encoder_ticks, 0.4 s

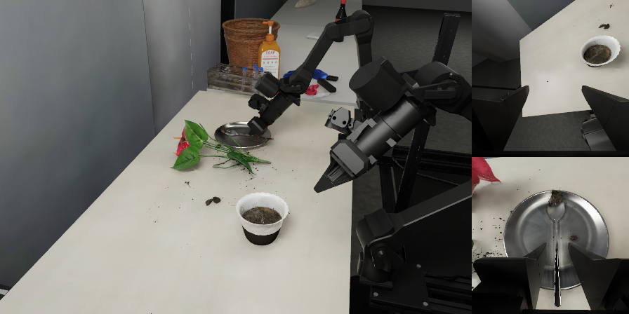R joints 10 104 41 9 12 17, 389 -269 38, 60 -11 -79, -19 -98 -1, 34. L joints 15 32 64 -80 -4 37, 126 346 268, 62 25 -75, -19 -88 -44, 86. Camera 135 946 669, 22 -83 -51, -97 -25 0
2159,3233,2519,2148,2185,2240,34,2222,2417,2773,1142,2003,2468,86

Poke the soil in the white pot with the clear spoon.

2154,3259,2532,2163,2181,2230,34,2222,2417,2773,1142,2003,2468,86
